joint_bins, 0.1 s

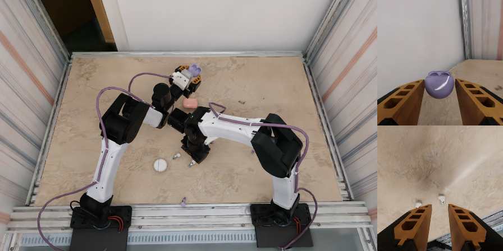R joints 53 111 79 -57 -3 100, 206 -14 50, -4 3 -100, -73 -68 1, 27. L joints -28 138 74 72 12 9, 525 -13 142, 76 -63 13, -60 -77 -21, 49. Camera -177 17 950, 49 -1 -87, -2 -100 1

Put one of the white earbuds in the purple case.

128 128 128 128 128 128 74 128 128 128 127 128 128 18
